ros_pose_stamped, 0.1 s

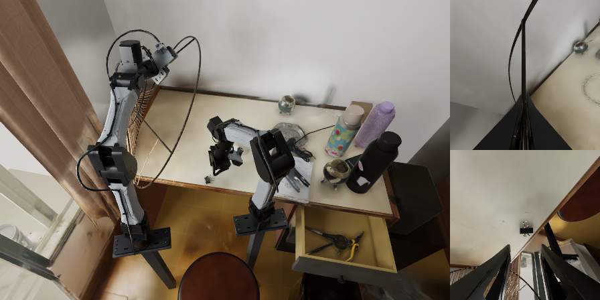R 230 -81 77, -3 30 -95, -100 -8 0, 47. L 484 46 437, 77 -58 -26, -60 -52 -61, 6. Camera -388 -13 969, 62 -11 -78, -17 -98 0
right_pose: {position: {x: 0.2300, y: -0.0808, z: 0.0765}, orientation: {x: -0.726, y: 0.670, z: 0.114, w: 0.104}}
right_gripper: {position: 0.0475}
left_pose: {position: {x: 0.4840, y: 0.0456, z: 0.4366}, orientation: {x: -0.627, y: 0.488, z: -0.607, w: 0.014}}
left_gripper: {position: 0.0057}

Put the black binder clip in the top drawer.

right_pose: {position: {x: 0.2270, y: -0.0695, z: 0.0682}, orientation: {x: -0.727, y: 0.666, z: 0.128, w: 0.109}}
right_gripper: {position: 0.0481}
left_pose: {position: {x: 0.4846, y: 0.0460, z: 0.4344}, orientation: {x: -0.625, y: 0.491, z: -0.607, w: 0.010}}
left_gripper: {position: 0.0000}
